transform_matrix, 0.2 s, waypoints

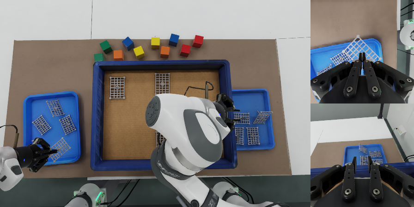R 460 -273 347, -1 -84 -54, -100 4 -5, 29. L 321 444 198, -2 -22 -98, -100 9 0, 4. Camera 442 4 868, 12 0 -99, -1 -100 0
right matrix: -0.066 -0.998 -0.008 0.460 -0.542 0.043 -0.839 -0.273 0.838 -0.051 -0.544 0.347; gripper: 0.029
left matrix: -0.087 -0.996 -0.024 0.321 -0.972 0.090 -0.216 0.444 0.218 0.004 -0.976 0.198; gripper: 0.004

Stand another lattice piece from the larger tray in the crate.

right matrix: -0.104 -0.995 0.002 0.418 -0.757 0.078 -0.649 -0.362 0.645 -0.069 -0.761 0.317; gripper: 0.030
left matrix: 0.134 -0.991 0.029 0.330 -0.972 -0.137 -0.190 0.384 0.192 -0.003 -0.981 0.278; gripper: 0.000
